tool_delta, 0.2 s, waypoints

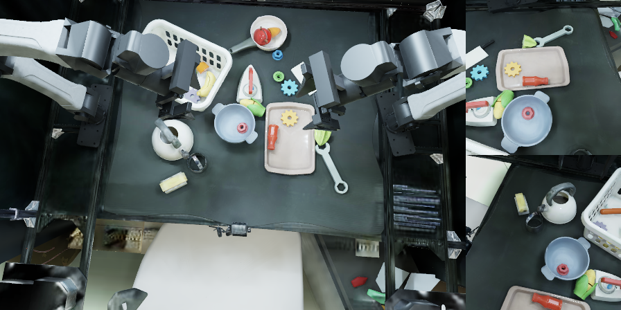R 155 664 237, -74 66 -11, -17 -2 99, 74. L -96 680 265, 73 67 -11, -14 -1 -99, 73. Camera 937, -1 98 20, 100 1 0

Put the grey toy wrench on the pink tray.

R459477526509484471500
